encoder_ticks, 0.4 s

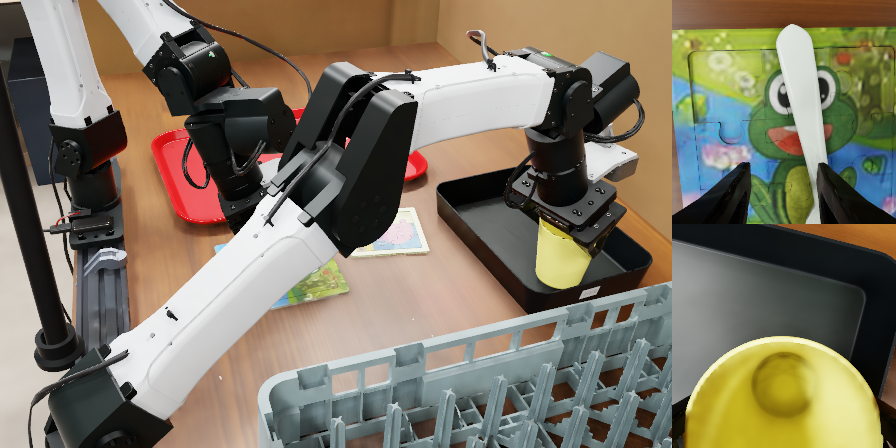R joints 18 150 143 -58 1 -1, 571 -63 75, 39 13 -91, 31 -95 0, 75. L joints -42 84 40 -29 -10 -42, 219 75 40, 32 -9 -94, -1 -100 9, 36. Camera 101 -631 570, 23 78 -58, 96 -28 0
2249,3749,3673,1387,2059,2033,75,1568,3000,2498,1721,1936,1571,36

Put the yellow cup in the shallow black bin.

2245,3756,3678,1396,2062,2039,71,1515,3025,2546,1698,1872,1435,36
